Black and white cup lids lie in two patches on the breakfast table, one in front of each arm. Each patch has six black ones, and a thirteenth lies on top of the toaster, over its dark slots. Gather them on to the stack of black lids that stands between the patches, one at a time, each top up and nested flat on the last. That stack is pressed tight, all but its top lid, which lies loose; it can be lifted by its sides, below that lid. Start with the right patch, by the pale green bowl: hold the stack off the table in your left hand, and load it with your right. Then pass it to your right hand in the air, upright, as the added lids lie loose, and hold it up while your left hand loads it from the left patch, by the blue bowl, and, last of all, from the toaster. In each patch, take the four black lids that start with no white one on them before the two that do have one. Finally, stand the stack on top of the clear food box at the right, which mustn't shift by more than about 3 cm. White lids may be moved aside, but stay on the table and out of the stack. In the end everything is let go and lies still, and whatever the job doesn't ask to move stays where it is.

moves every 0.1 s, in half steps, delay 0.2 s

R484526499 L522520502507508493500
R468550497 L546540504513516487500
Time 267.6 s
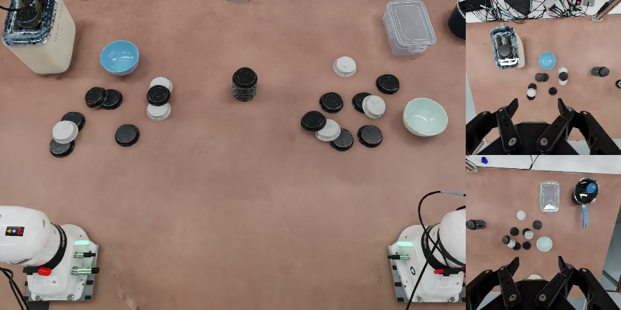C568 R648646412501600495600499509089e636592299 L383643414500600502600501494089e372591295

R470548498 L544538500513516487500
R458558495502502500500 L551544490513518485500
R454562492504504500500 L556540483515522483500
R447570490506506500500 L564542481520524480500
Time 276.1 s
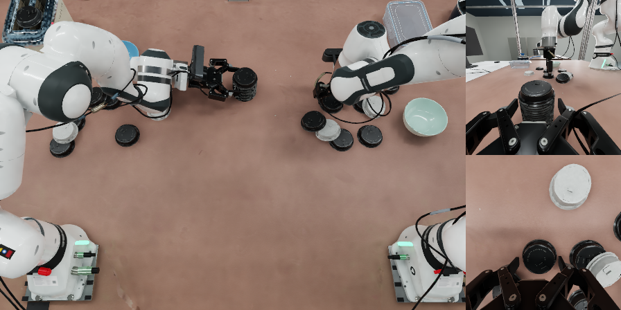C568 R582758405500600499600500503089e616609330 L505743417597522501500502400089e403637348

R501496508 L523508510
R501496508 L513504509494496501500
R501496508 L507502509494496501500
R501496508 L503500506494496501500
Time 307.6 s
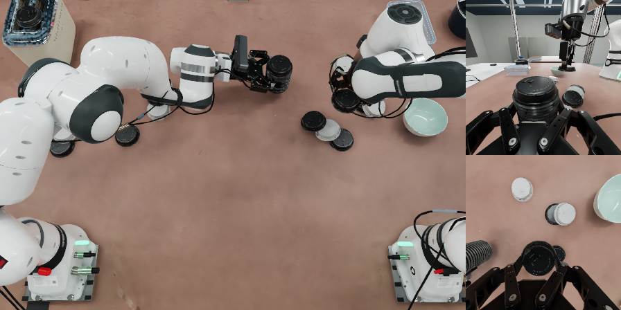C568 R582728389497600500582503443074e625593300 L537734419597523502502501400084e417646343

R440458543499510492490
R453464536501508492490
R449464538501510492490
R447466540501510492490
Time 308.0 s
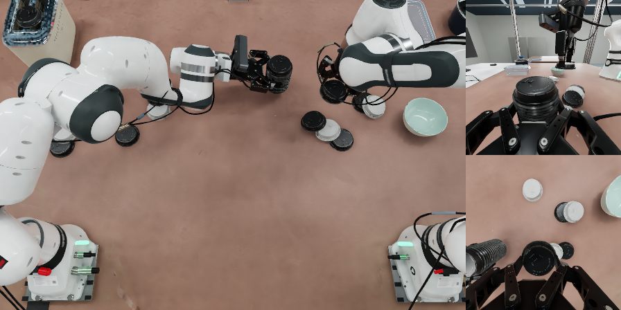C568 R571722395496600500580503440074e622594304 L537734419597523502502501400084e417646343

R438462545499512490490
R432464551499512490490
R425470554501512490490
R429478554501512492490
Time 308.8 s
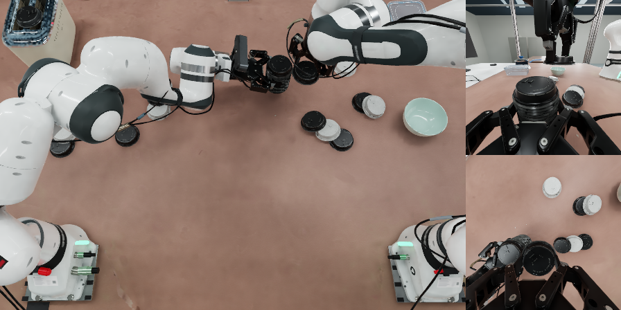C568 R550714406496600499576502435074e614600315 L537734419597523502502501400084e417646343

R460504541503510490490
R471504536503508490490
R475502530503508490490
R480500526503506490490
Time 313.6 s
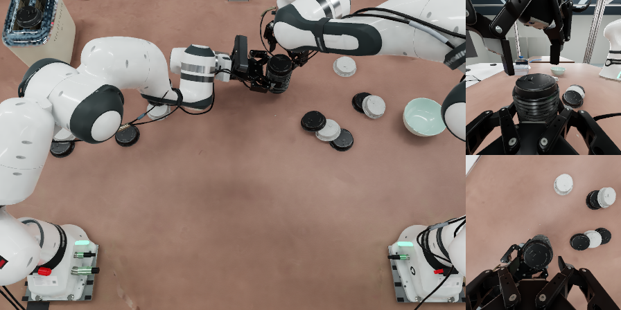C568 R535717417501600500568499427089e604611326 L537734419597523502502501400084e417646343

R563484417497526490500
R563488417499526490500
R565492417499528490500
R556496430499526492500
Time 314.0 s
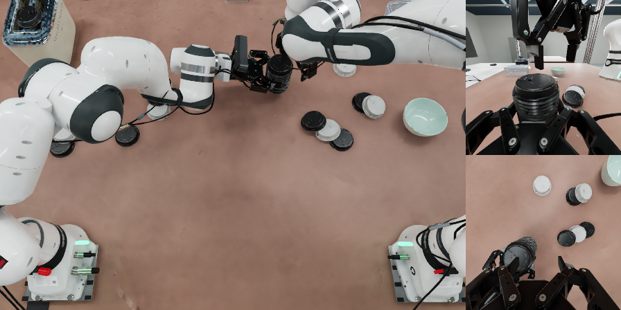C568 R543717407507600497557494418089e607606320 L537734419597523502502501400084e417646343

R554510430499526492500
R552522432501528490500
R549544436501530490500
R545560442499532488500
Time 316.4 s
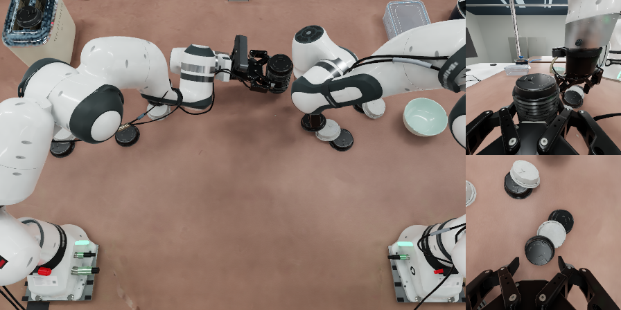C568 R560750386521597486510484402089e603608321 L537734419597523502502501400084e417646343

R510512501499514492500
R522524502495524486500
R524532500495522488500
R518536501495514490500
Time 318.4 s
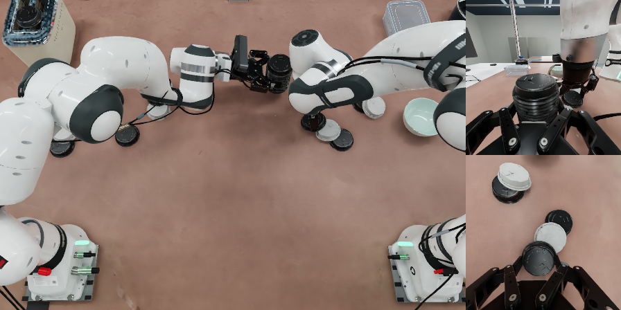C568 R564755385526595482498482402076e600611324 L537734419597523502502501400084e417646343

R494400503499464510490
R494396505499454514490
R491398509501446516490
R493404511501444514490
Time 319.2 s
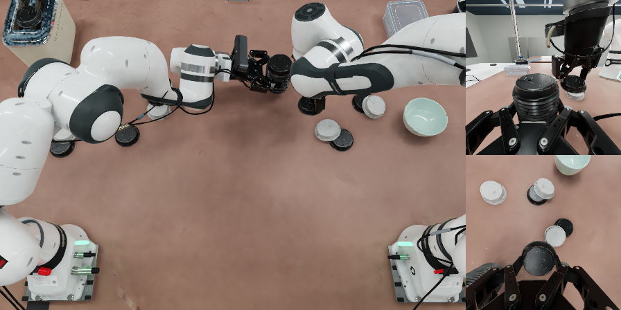C568 R558734390521597489529483406076e606604316 L537734419597523502502501400084e417646343

R486418527501444512490
R481422531499444512490
R477430534499446512490
R471438538499448514490
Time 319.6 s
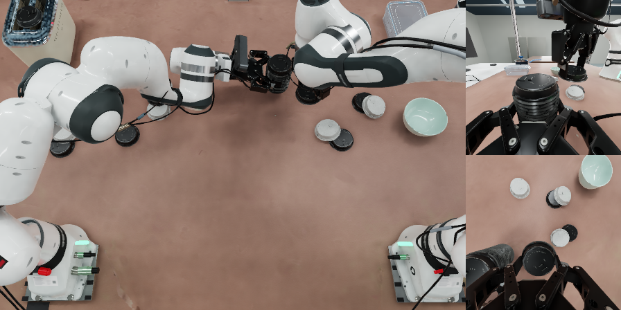C568 R555724394516598494554486417076e609601313 L537734419597523502502501400084e417646343

R467452539499450514490
R463464539499454514490
R458480543497454514490
R452494548497452514490
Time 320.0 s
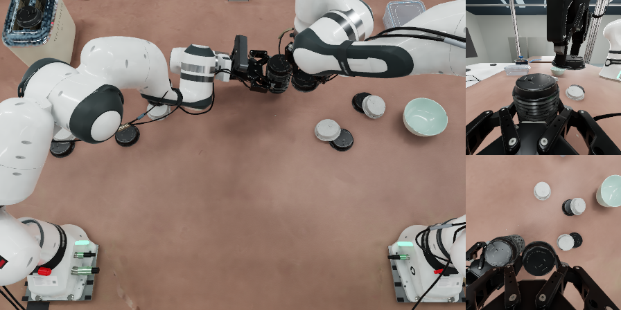C568 R550714401512599499576491435076e610601313 L537734419597523502502501400084e417646343

R445506558495450516490
R443512559495450516490
R452512550497460514490
R458514547497472512490
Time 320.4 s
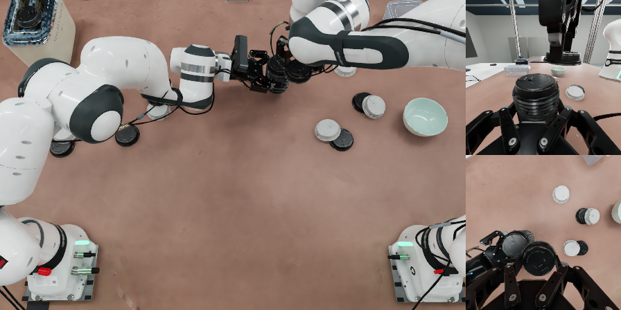C568 R544712406507600501589494454076e609603316 L537734419597523502502501400084e417646343

R463512539499482510490
R465510535499488508490
R469508530499490508490
R474506526499490508490
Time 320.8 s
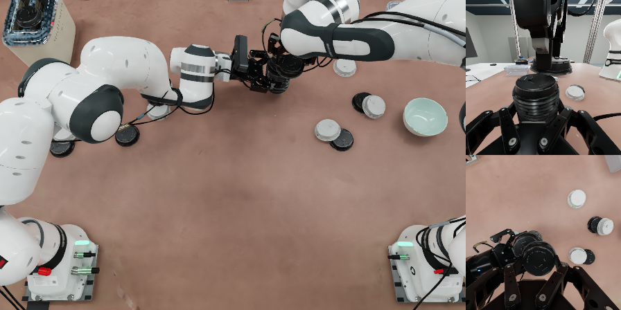C568 R539715412504600500594496465076e606607322 L537734419597523502502501400084e417646343

R476504522498490506490
R478502522498492506490
R480502520498492506490
R480502520498492506490
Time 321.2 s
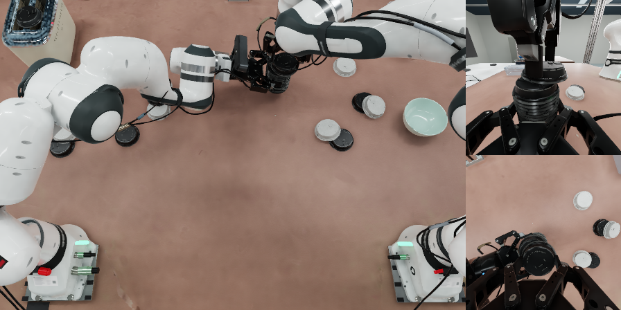C568 R536717415503600501594497467076e604610325 L537734419597523502502501400084e417646343

R485500515498492506490
R489498511498492506490
R494496505498494506490
R496494504498494506490
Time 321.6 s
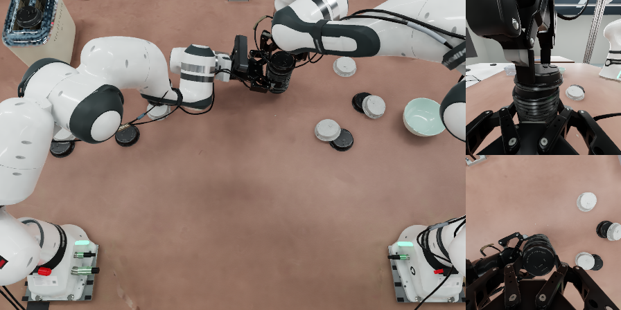C568 R534718418503600501595498468076e603612327 L537734419597523502502501400084e417646343

R496492502498494506490
R496492502498494506490
R498494502498496504490
R500496502
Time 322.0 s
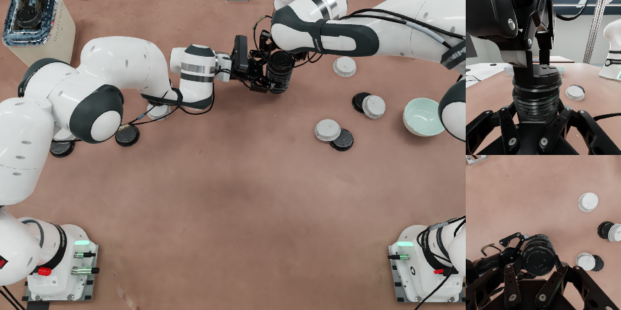C568 R533718418502600500595498469076e603613327 L537734419597523502502501400084e417646343

hold
hold
hold
hold
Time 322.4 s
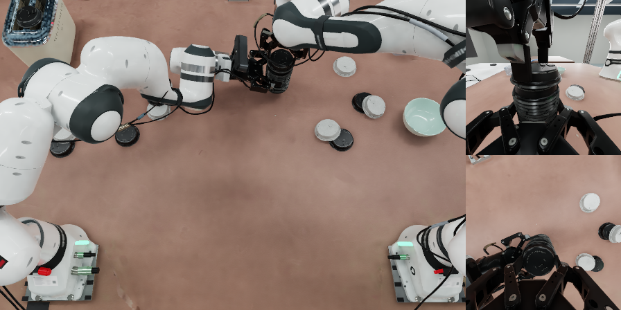C568 R533717418500600499596500471076e603613328 L537734419597523502502501400084e417646343

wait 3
R500510504
R500520506
R500528506
R499532508
R497522510
R497512510
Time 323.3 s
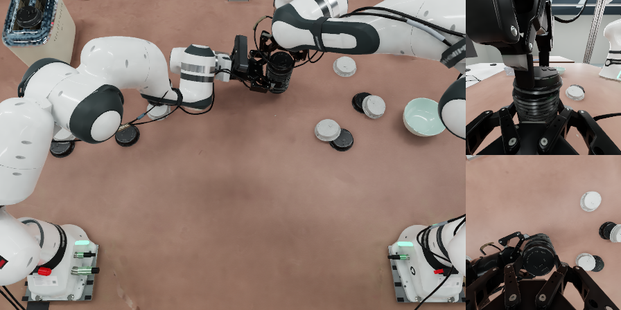C568 R534720418501600498596499471076e603614329 L537734419597523502502501400084e417646343

R499504510
R499502508
R499502508
R499502508
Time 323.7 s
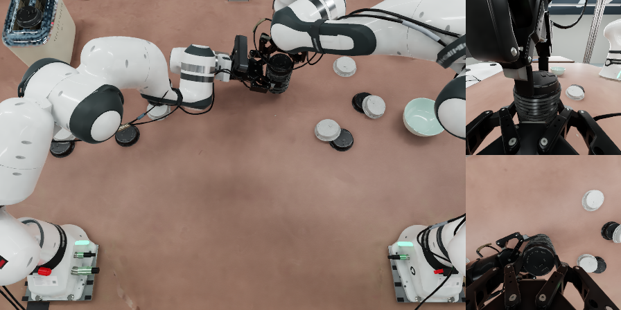C568 R533722418501600498596499471076e602615329 L537734419597523502501501400084e417646343

R501502508
R501502506
R502502502502500500514
R502500500502500500514
R502482498502500500514
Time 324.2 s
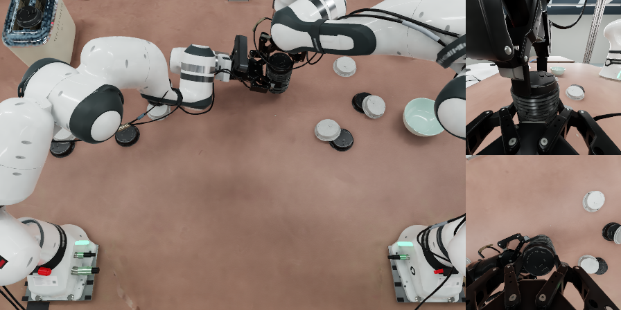C568 R533722419500600499596500471076e602615330 L537734419597523502502501400084e417646343

R504464498502500500510
R509454491500494498500
R515446483500490498500
R531450468498484498500
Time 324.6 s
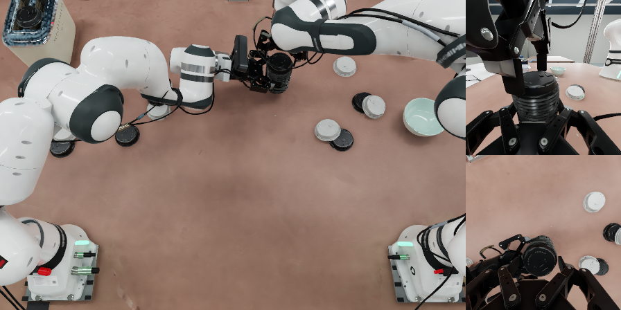C568 R533721420499600500596500471089e603614329 L537734419597523502502501400084e417646343

R542458457498480498500
R561472437498472498500
R577482420498464498500
R575486420498466498500
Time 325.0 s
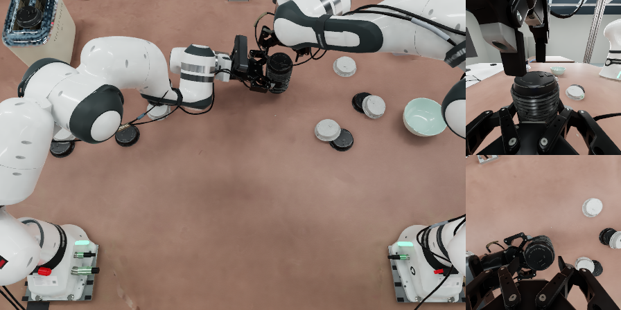C568 R534716419500600501598501478089e604612327 L537734419597523502502501400084e417646343

R577488414498464500500
R580488410498462500500
R567488419500468502500
R569494417500466502500
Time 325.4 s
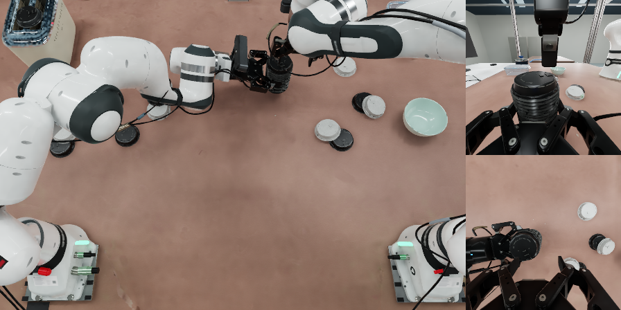C568 R544716412501600500600499496089e609605321 L537734419597523502502501400084e417646343

R571500414500464502500
R560500427500470502500
R562510425500468500500
R565518423500464500500
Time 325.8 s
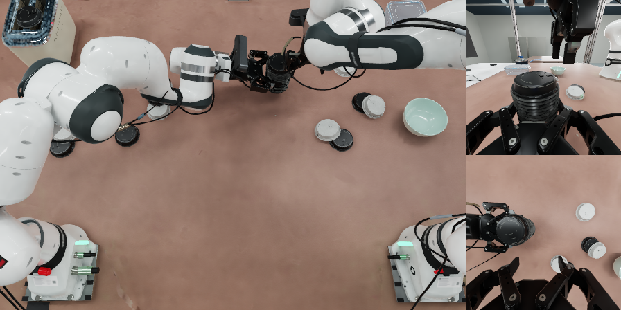C568 R553717403501600500599499514089e614600314 L537734419597523502502501400084e417646343

R552516434500470502500
R554526434500470502500
R556534434500466502500
R547528442500470502500
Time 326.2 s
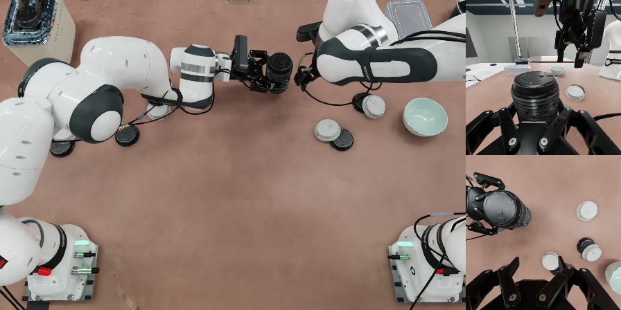C568 R560721396501600500595499530089e618597309 L537734419597523502502501400084e417646343

R549536438500468500500
R551540438500466500500
R547536442500468500500
R551542440500464502500
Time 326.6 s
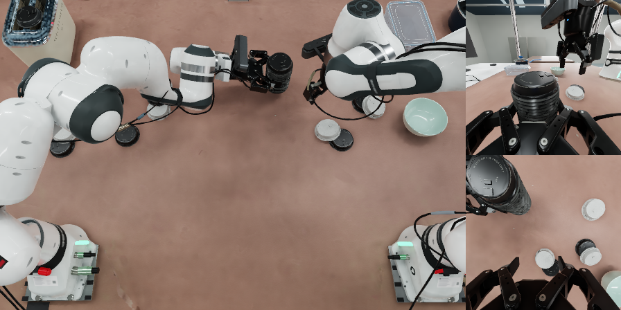C568 R566727391501600500590500543089e619596307 L537734419597523502501501400084e417646343

R553546438502462502500
R549540442502466502500
R551542440502464500500
R549540440500464500500
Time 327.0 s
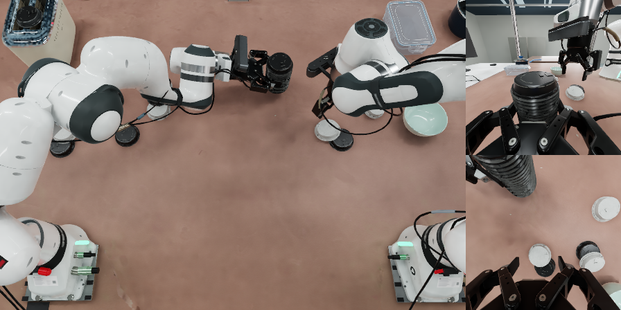C568 R572736385500600499581500559089e620596307 L537734419597523502501501400084e417646343

R547538444500466500500
R536522459500476500500
R529520464502482500500
R525518468502484500500
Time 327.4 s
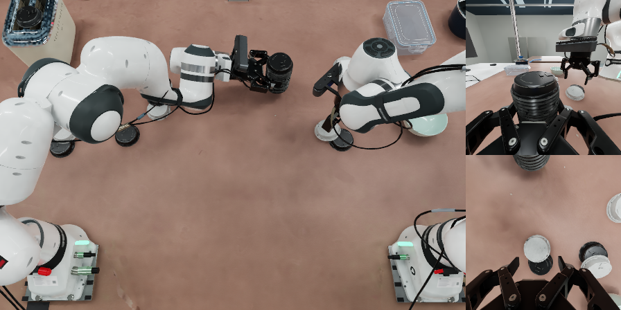C568 R578744379500600500569500572089e620596307 L537734419597523502501501400084e417646343

R525518468502486500500
R525518470500486500500
R522516474500488500500
R520514478500490498500
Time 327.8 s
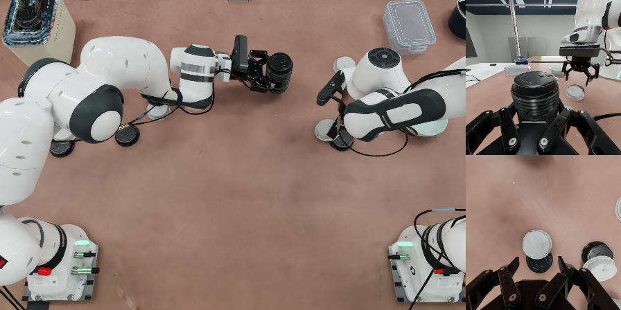C568 R581748376500600500563500578089e621596307 L537734419597523502501501400084e417646343

R518514477500490498500
R516516479500490498500
R516518479500490498500
R515514483500492498500
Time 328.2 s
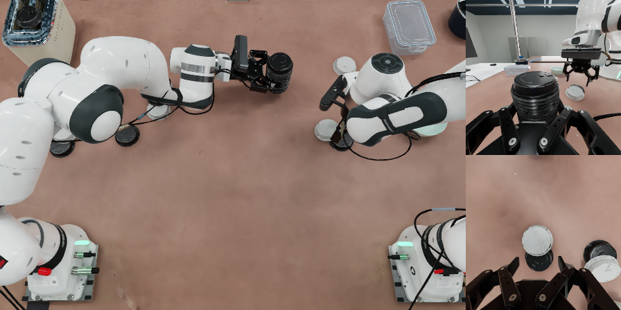C568 R584750373500600500559500581089e621596308 L537734419597523502501501400084e417646343

R513510485500494498500
R511506489
R511504491
R509504491
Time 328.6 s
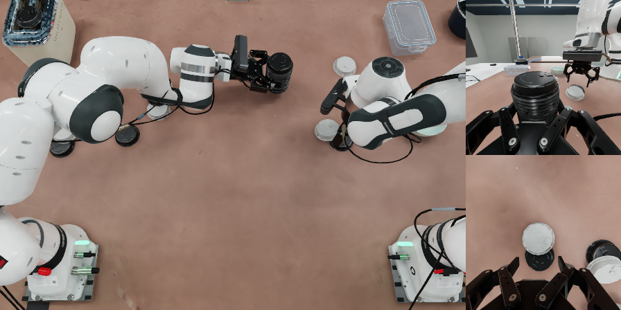C568 R585752372500600500558500582089e621596308 L537734419597523502501501400084e417646343

R511504491
R509502491
R505500492
R500498496
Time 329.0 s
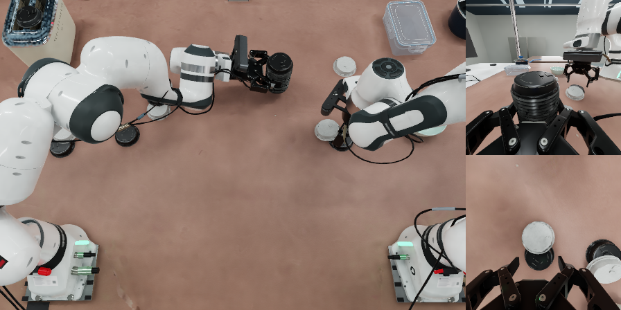C568 R586752371500600500557500582089e621596308 L537734419597523502501501400084e417646343

hold
hold
hold
hold
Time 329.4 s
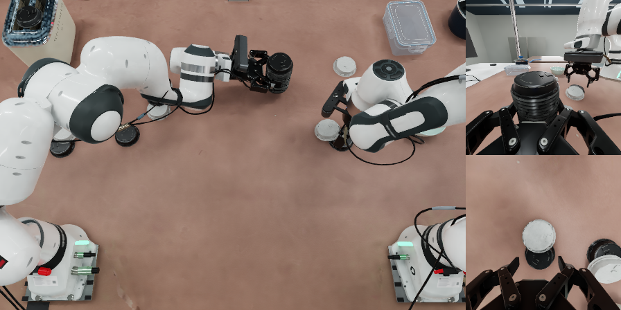C568 R586753371500600500556500583089e621596309 L537734419597523502501501400084e417646343

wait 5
R502510498
R504524498
R504534496
R504544496
R502542496
R500538498
R500530500
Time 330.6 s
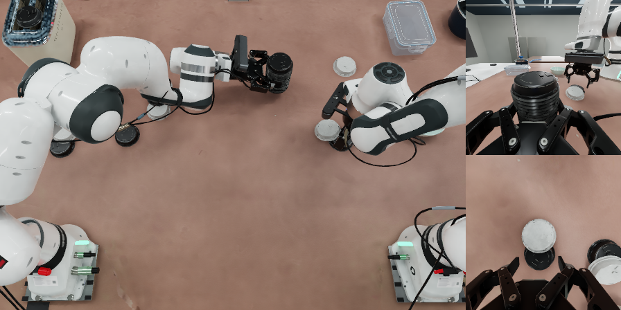C568 R586754370500600501555499584089e621596309 L537734419597523502502501400084e417646343

R498522502
R498518502
R498518504
R498518504
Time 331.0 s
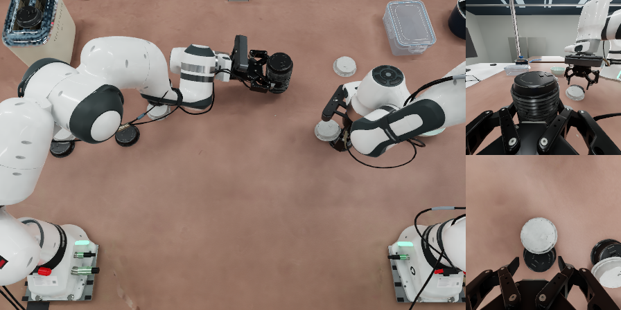C568 R587756370500600501555499583089e620597311 L537734419597523502502501400084e417646343

R496514504
R494508503498500500460
R494502503500500500460
R496498502500500500460
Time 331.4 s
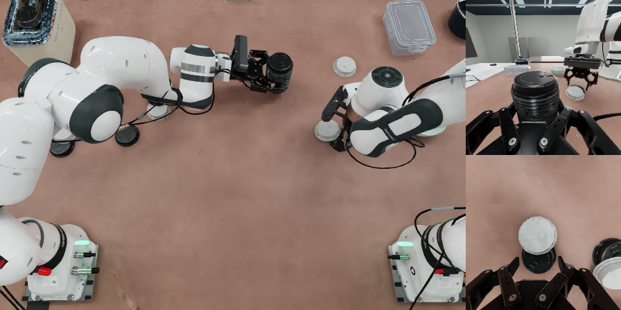C568 R587758370500600500556499583089e620598313 L537734419597523502502501400084e417646343

R498498498500500500460
R515488485500500500460
R532478477500500500460
R543460467
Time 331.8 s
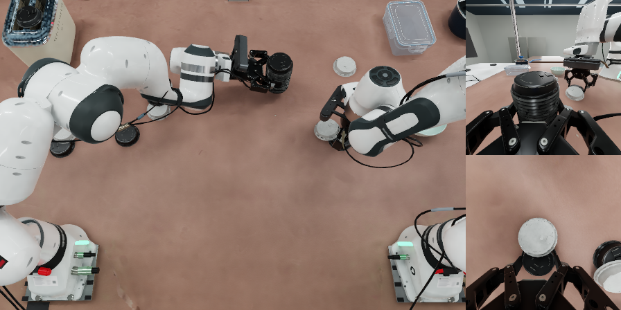C568 R586759371500600500556499583076e620599314 L537734419597523502502501400084e417646343

R551442462
R549418464
R541400469
R522394480
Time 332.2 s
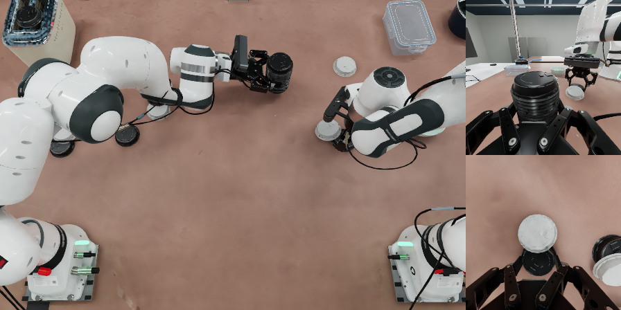C568 R588758369501600500557500582076e620598312 L537734419597523502502501400084e417646343

R507398491500500502490
R481402508500504502490
R462406525500506502490
R434408549500512502490
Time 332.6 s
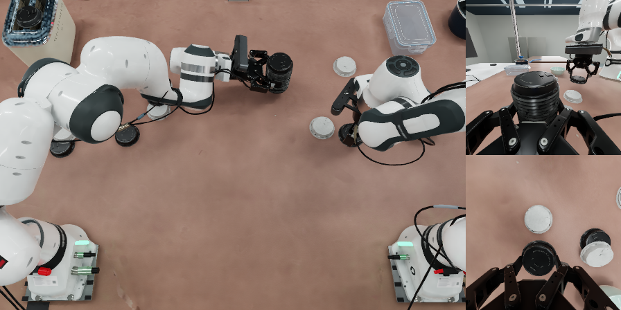C568 R591744369501600500558499582076e625593299 L537734419597523502502501400084e417646343

R414408565498516502490
R414418565498516502490
R419432560496516502490
R427448556496514502490
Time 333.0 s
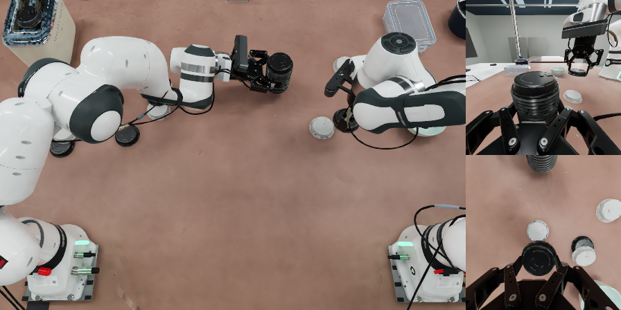C568 R582731377501600502562498578076e625592294 L537734419597523502502501400084e417646343

R449470538494510501490
R451472540494508500490
R448468542496510500490
R438458549496510500490
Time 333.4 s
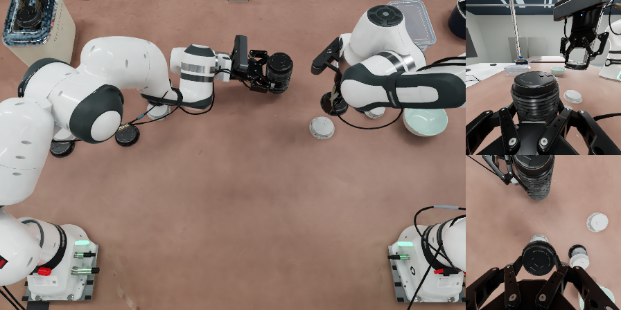C568 R572723385500600502568499574076e624592297 L537734419597523502502501400084e417646343

R449466538496508498490
R446466542496508498490
R444466546496508498490
R438464551496508500490
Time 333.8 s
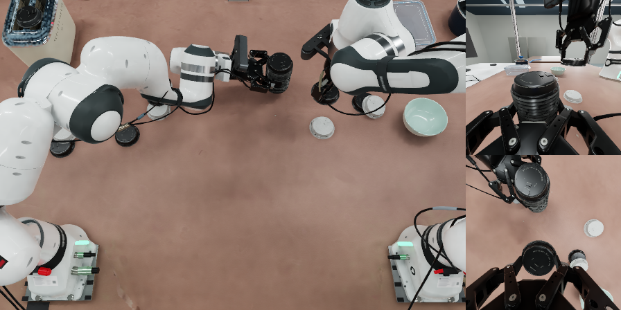C568 R565718391500600502571499570076e622594302 L537734419597523502502501400084e417646343

R431466558496510500490
R427472562496510500490
R431480558496510498490
R429494560496510498490
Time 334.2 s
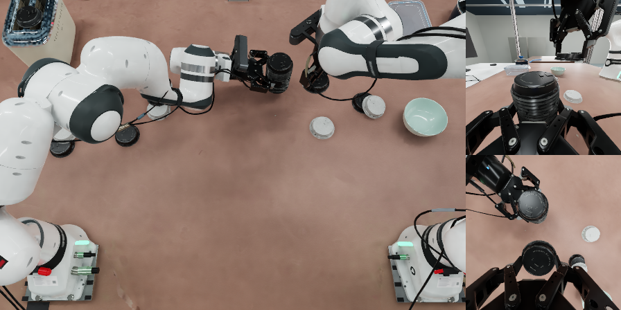C568 R557713397500600502575499567076e619596307 L537734419597523502502501400084e417646343

R427502562496510500490
R429506560496510500490
R446504546496506500490
R457506541
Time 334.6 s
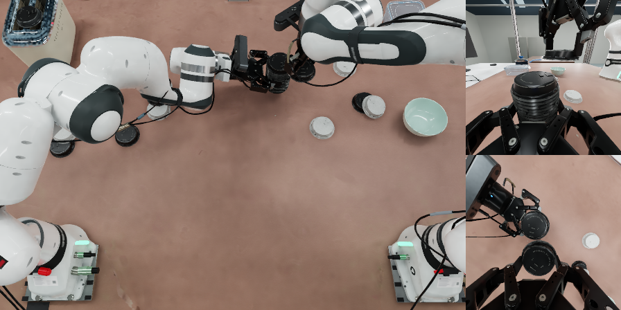C568 R546712407500600502579499561076e614601316 L537734419597523502502501400084e417646343

R465506535
R469504532
R472502528498502500490
R476500522
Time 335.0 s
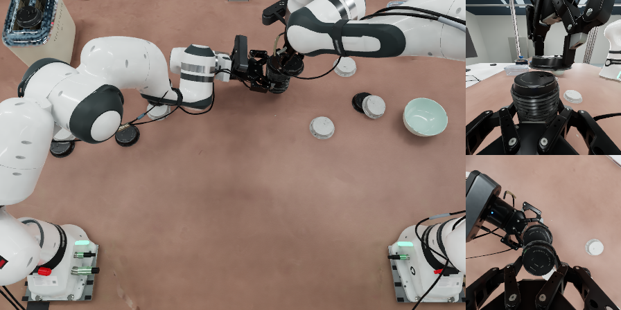C568 R540714412500600501580500560076e610606323 L537734419597523502502501400084e417646343

R480500518
R485498517
R485496515
R487496515
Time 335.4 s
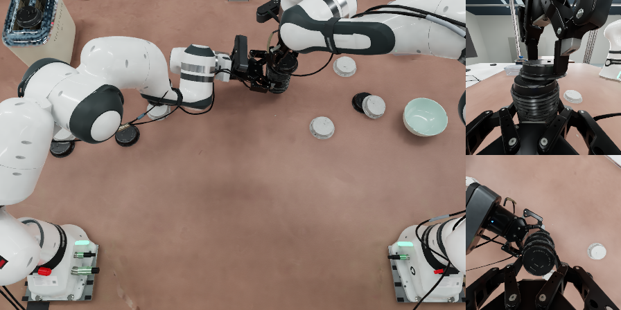C568 R536716416499600501581500559076e608610327 L537734419597523502502501400084e417646343

R487496513
R491494509
R496492506
R498490504
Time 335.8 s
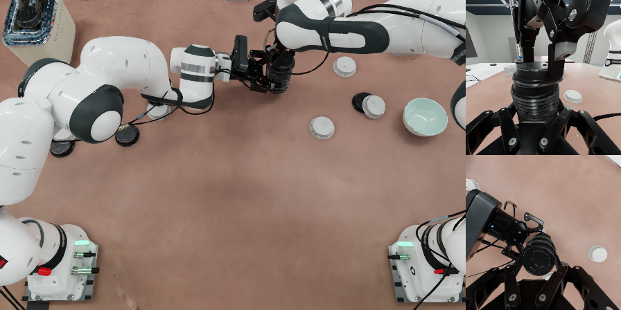C568 R534717418499600501581500559076e606612329 L537734419597523502502501400084e417646343

R500488502
R500490502
R500494500
hold
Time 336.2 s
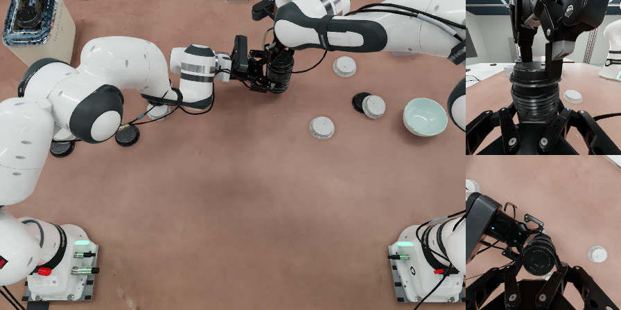C568 R533717418500600500581500559076e606613329 L537734419597523502502501400084e417646343

hold
hold
hold
hold
hold
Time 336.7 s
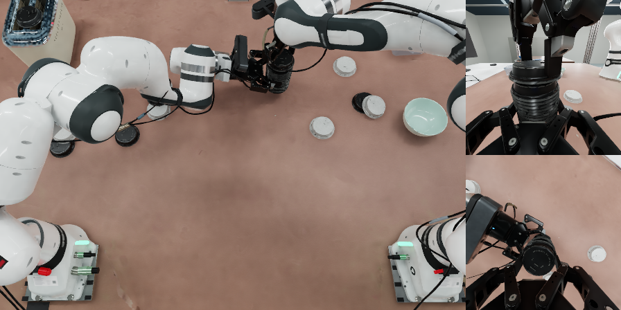C568 R533716418500600500581500559076e606613330 L537734419597523502502501400084e417646343

hold
R500510502
R502520504
R502528504
R502532504
R500524506
R500516506
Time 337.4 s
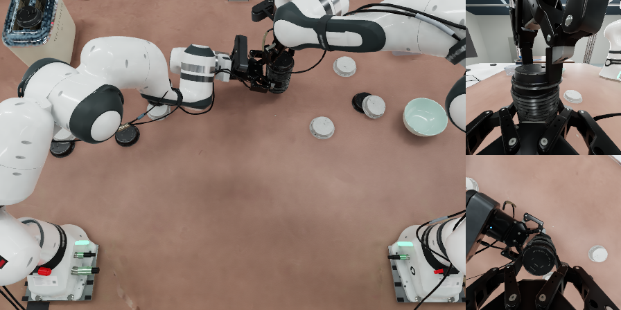C568 R533718418501600499581500559076e605614330 L537734419597523502502501400084e417646343

R500506506
R500502504
R502502504
R501502506
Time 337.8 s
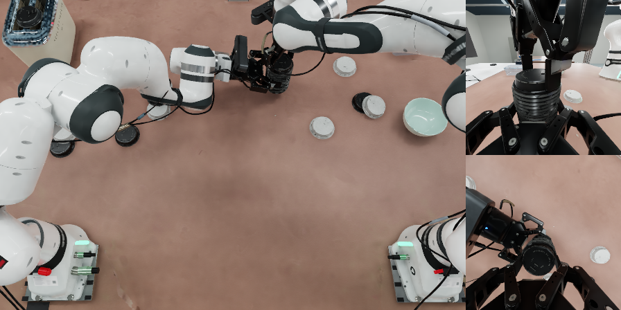C568 R533720418501600499581500559076e605614331 L537734419597523502502501400084e417646343

R502502504
R504502502
R504502500500500500514
R504500498500500500514
R504482498500500500514
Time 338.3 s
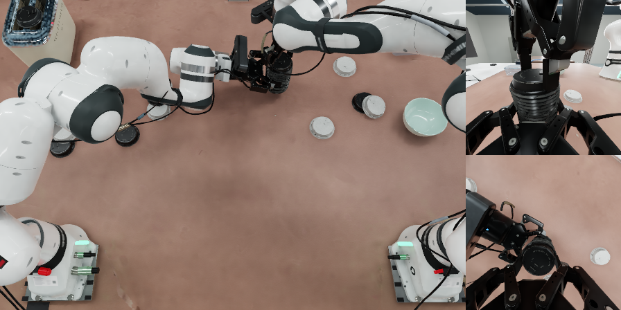C568 R533720419500600500581500559076e605615331 L537734419597523502502501400084e417646343

R506464499500500500509
R510454497
R516446495500496500500
R531450489498492498500
